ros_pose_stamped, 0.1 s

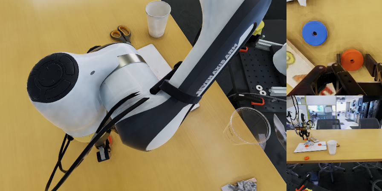R 640 307 11, -1 0 -100, -33 94 0, 45. Camera 520 427 544, 3 -45 -89, -100 -4 -1
pose: {position: {x: 0.6397, y: 0.3069, z: 0.0112}, orientation: {x: 0.166, y: -0.986, z: 0.001, w: 0.003}}
gripper: {position: 0.0451}

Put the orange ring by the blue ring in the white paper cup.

pose: {position: {x: 0.6378, y: 0.3063, z: 0.0135}, orientation: {x: 0.166, y: -0.986, z: -0.002, w: 0.005}}
gripper: {position: 0.0039}
